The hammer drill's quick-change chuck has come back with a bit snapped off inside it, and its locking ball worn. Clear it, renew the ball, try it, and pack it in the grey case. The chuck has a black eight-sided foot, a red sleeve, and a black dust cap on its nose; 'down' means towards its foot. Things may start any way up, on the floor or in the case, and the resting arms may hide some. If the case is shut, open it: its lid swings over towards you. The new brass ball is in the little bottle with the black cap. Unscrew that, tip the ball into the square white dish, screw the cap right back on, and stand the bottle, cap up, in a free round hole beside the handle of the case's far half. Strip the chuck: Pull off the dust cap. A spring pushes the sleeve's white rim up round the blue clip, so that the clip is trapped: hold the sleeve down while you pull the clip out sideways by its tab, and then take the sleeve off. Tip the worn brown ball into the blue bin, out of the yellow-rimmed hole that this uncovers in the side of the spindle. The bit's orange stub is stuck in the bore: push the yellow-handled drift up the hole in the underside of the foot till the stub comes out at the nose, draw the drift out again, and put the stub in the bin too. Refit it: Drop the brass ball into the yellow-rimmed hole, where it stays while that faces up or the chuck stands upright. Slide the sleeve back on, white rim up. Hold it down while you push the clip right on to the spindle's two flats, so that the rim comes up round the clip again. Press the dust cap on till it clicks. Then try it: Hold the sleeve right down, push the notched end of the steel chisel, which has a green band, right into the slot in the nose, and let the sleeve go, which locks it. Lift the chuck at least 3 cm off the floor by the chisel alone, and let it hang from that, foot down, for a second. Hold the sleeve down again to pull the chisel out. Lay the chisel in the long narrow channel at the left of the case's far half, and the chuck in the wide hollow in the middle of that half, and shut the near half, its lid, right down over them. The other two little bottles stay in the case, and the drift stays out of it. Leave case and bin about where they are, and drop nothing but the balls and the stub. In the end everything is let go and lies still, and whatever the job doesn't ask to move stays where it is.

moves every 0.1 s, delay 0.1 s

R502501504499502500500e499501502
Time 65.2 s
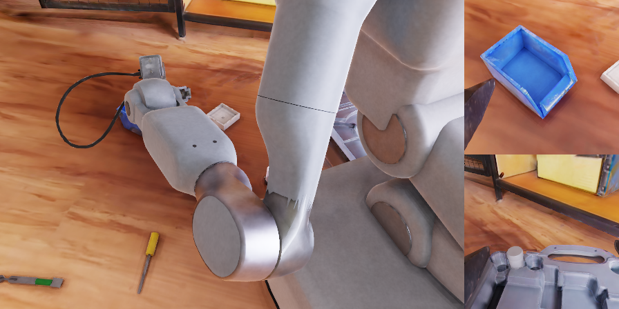C548 R581655500448525582584498554102e660602365 L455659446486560579599501517101e509598308

R509504516497506501500e497505506
R516507530495512502500e493510513
R524511540492518502500e489514520
R527515543489520501500e487516525
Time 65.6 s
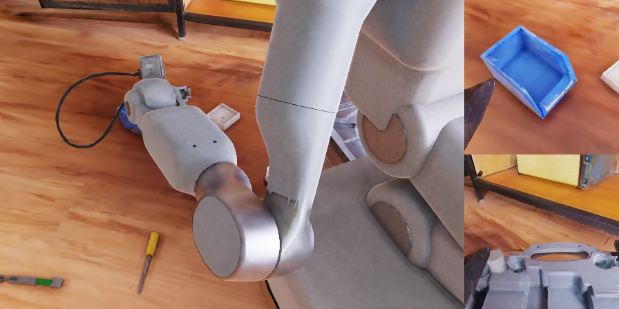C548 R587658508459530586591502542102e659604369 L455659446486560579599501517101e509598308

R527518542486521501500e484517530
R525520538485521501500e482517534
R520520531484519500500e481516536
R515519523483516498500e480514537
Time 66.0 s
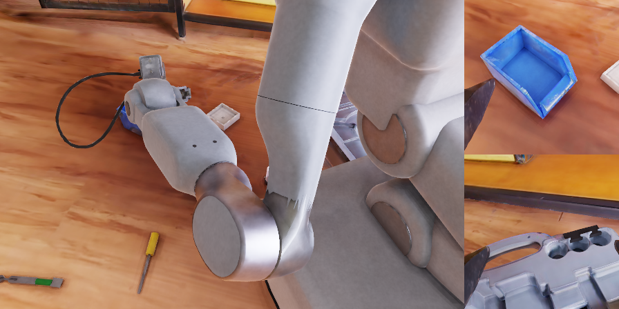C548 R600669525489552585599509507102e651611382 L455659446486560579599501517101e509598308

R509514517483513497500e480512537
R503509512484510497500e481509536
R500503509487507496500e483507533
R498500507489504496500e486504527
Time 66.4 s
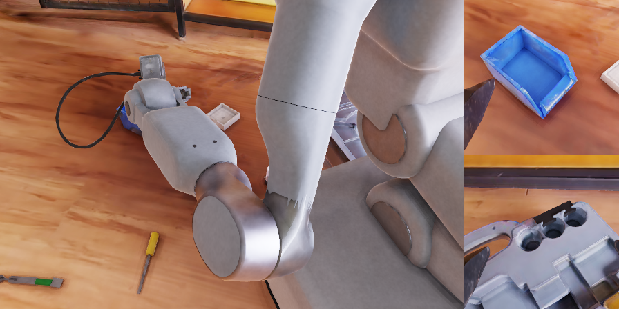C548 R604674529505571570599503489102e645615396 L455659446486560579599501517101e509598308

R497499504492502497500e489503520
R498498503496501498500e494501512
Re498500505
hold
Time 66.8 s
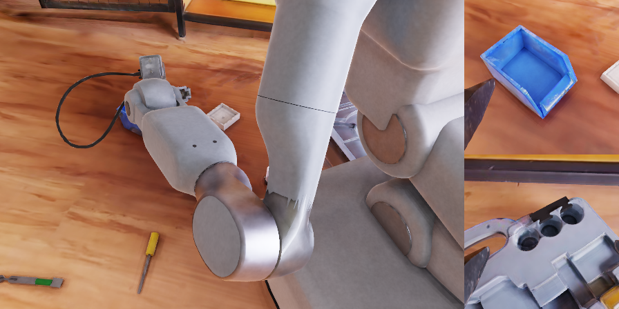C548 R603674530509576565599500487102e641616402 L455659446486560579599501517101e509598307

hold
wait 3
R485501501498496499500 L507495493498505501500
R470502502496491498500 L514491486496511501500
R464501503496490498500e508496530 L514488483495512502500
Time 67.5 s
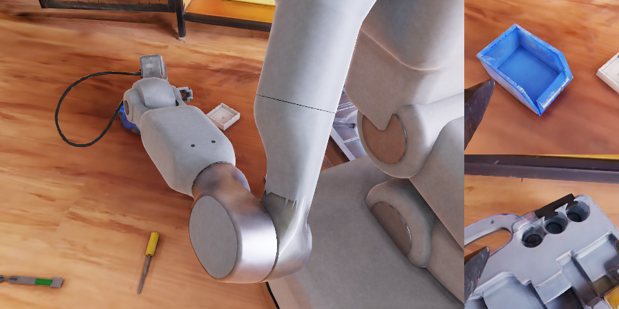C548 R597675530506578562600498493102e642616407 L458657443492562578600502509101e506594305

R465500500496489498500e522491538 L515487483495512502500
R466497498497487497500 L518486482495514502500
R469496497498489497500 L515488484496512502500
R469495493497489498500e518486537 L515488484496512502500
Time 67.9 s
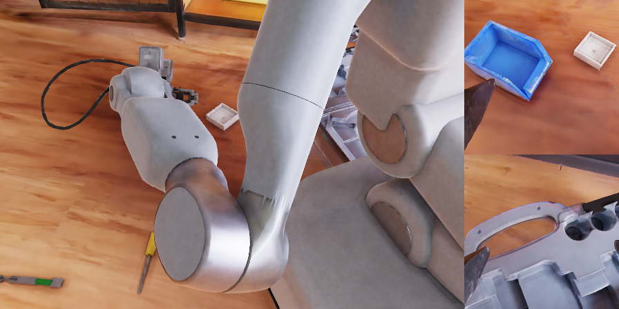C548 R585675529499581558600495507102e647613418 L464653437502566575600504493101e499586299

R468493489496487498500e522481542 L519487482495514501500e476470488
R474490493498488498500 L514487485496512502500e478472490
R472489489498488499500 L515488484496512502500
R471489483497487499500 L518488482495513502500
